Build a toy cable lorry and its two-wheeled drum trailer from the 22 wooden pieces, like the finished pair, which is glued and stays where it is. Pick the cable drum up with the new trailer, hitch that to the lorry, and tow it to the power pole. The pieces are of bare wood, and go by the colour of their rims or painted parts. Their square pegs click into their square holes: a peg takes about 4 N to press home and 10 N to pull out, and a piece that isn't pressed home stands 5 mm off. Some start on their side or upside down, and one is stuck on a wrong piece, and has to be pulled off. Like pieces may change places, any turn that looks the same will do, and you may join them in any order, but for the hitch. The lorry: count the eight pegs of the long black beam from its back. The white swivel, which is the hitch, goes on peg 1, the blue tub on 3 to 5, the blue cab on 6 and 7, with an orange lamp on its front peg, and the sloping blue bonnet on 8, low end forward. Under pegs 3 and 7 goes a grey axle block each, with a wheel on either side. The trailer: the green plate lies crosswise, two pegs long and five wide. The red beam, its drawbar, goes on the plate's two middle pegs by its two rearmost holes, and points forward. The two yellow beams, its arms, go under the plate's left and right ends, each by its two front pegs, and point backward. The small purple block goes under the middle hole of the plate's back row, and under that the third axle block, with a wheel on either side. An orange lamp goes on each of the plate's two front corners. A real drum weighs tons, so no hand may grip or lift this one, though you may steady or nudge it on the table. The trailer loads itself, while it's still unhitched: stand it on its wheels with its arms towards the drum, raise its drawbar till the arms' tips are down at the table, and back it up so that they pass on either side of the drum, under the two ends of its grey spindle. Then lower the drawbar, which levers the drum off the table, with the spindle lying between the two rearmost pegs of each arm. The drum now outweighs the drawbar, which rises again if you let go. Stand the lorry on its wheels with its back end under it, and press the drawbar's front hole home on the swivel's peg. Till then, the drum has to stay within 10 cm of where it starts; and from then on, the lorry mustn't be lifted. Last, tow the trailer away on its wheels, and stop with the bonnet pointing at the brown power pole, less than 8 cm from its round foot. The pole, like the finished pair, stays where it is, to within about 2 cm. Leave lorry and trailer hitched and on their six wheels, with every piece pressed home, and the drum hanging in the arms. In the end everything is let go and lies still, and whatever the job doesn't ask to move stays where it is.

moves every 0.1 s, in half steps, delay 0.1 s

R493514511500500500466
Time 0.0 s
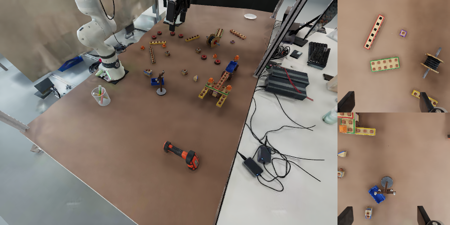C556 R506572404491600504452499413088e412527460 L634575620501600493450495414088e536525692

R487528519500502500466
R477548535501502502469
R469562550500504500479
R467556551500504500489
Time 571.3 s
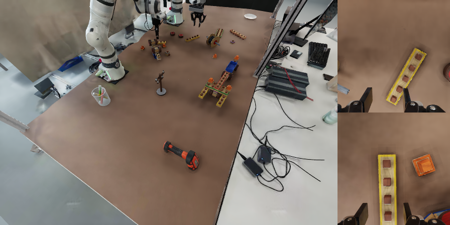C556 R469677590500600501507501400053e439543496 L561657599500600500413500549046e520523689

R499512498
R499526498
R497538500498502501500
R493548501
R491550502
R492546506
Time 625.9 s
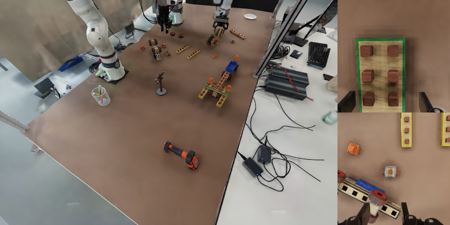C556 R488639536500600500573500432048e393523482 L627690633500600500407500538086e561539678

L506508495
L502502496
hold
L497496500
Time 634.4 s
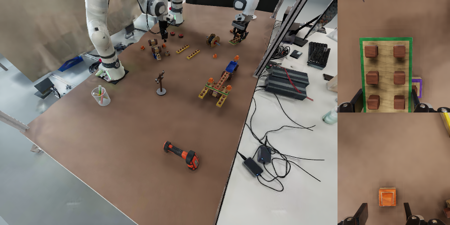C556 R485676574501600500541500409054e428537499 L658682581499600501441499581064e577571657

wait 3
L495500509
L490500519
L486500527
L483500527
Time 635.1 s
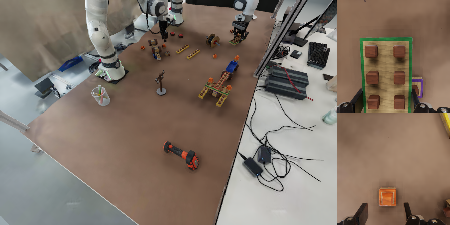C556 R485676574501600500541500409054e428537499 L658683581500600501441500581064e577571657

L482496531
L479494531
L477492532
L479492531
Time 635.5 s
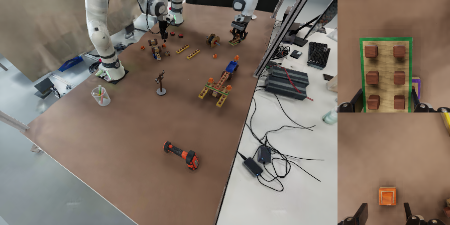C556 R484676574501600500541500409054e428537499 L657684582500600500440500580064e578570658

L481492527
L484492521
L485492520
L487492519
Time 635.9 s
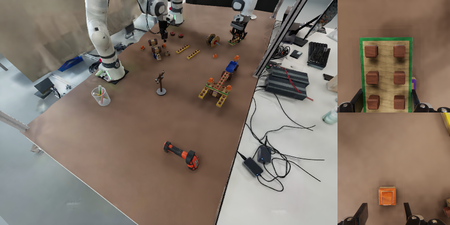C556 R484676574501600500541500409054e428537499 L657685583500600500440500580064e577569659

L487494519
L487494519
L487496519
L487496519
L487496519
L487496519
L487498519
L487498519
L489498515
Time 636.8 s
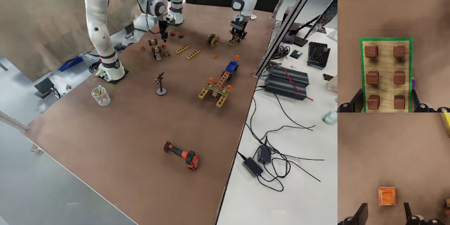C556 R484676574501600500541500409054e428537499 L656685585500600500441500580064e577567659

L492498509
L497500503
hold
L503500497
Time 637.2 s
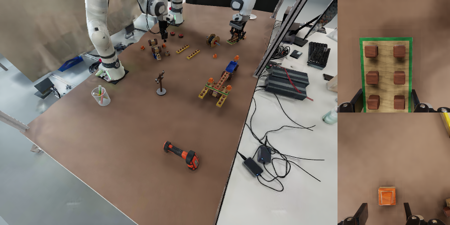C556 R484676574501600500541500409054e428537499 L655685586500600501441499580064e576566660

L505500496
L502500496
L502500496
L502500496
L502500496
L502500496
L502500496
L502500496
L503500497
L503500497
L503502497
hold
hold
hold
L500504497
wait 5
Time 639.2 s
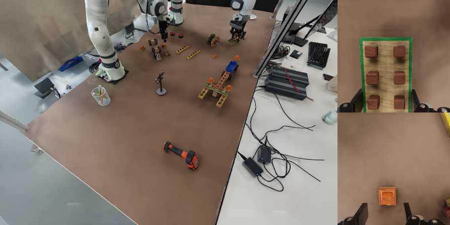C556 R484676574501600500541500409054e428537499 L655685586500600501441499581064e576566659

hold
hold
L499498498
L498498501
L498500501
hold
hold
L498502501
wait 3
L498502501
L498504501
hold
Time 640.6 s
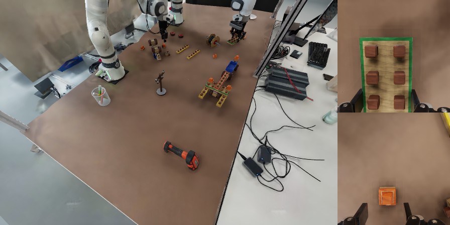C556 R484676574501600501541500409054e428537499 L655685585500600501441499580064e576567659

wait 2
L502500499
hold
L500504500
L500504500
L500506500
L500504500
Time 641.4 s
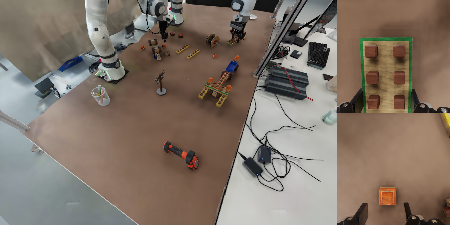C556 R484676574501600501541500409054e428537499 L655686586500600501441499580064e577567659

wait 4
L502504499
L502506499
L502508499
L502510499
L500512497
L500514497
L499518498
L500522500
L498526501
L498530501
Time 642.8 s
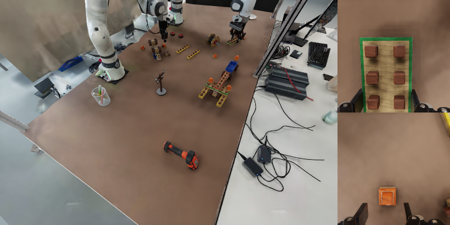C556 R484676574501600501541500409054e428537499 L655687586499600501441498580064e577567659

L497534503
L496536501502502499490
L496538501
L494542502
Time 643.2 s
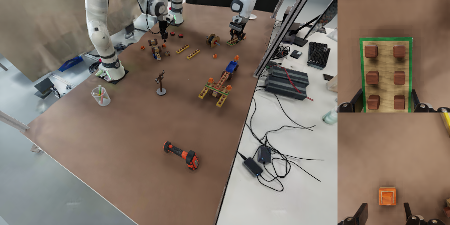C556 R484676574501600501541500409054e428537499 L655688586499600502441498581064e577568659

L494548502
L493552504
L493552504496500498490
L493552504495500497490
L493552504493500498490
L493552504491500502490
L493552504494500505490
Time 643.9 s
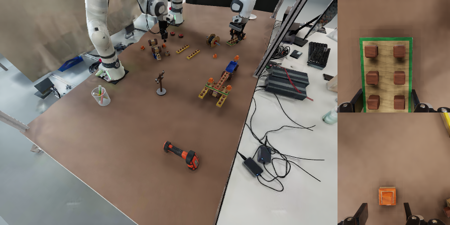C556 R484676574501600501541500409054e428537499 L655688586499600502441498581064e577568659

L493552504495500507490
L493552504501500507490
L493552504504500507490
L493552504507500505490
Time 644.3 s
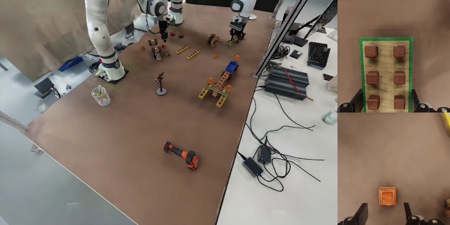C556 R484676574501600501541500409054e428537499 L655688586498600501441498580064e577568659

L493552504507502502490
L493552504509502498490
L493552504508502494490
L493552504505500493490
